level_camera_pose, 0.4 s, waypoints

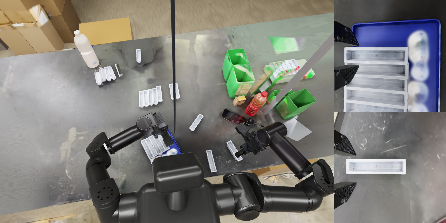R 429 1180 318, 0 100 1, 91 0 42, 48. L -72 1197 451, -5 99 9, -88 0 -47, 36. Camera 1268, -2 89 46, 100 2 0
R607795329500600501591500542048 L482799363495599509412500453036

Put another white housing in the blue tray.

R607795330500600501591500542047 L462790359496600508405498468037
